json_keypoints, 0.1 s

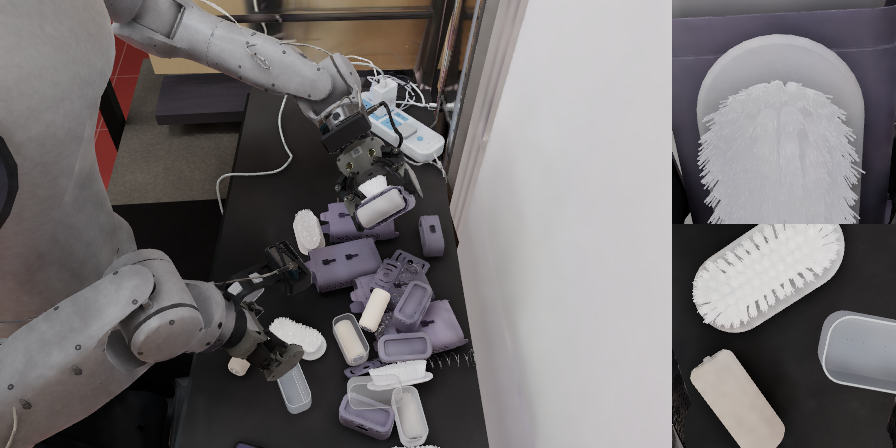R 257 -79 68, 46 27 -85, 50 -86 0, 91. L 431 57 174, 31 -92 -25, -85 -15 -50, 85. Camera 314 -449 753, 5 64 -76, 100 -8 0
{"right": {"points": [202.5, -110.9, 170.1, 229.5, -30.7, 68.5, 285.1, -126.6, 68.1]}, "left": {"points": [393.7, 167.4, 203.5, 386.1, 49.3, 147.4, 475.5, 65.1, 199.9]}}

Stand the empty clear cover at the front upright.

{"right": {"points": [210.8, -126.8, 173.2, 243.1, -49.2, 71.0, 290.6, -150.3, 70.2]}, "left": {"points": [393.5, 167.3, 203.3, 403.1, 52.3, 157.3, 458.3, 62.1, 189.9]}}
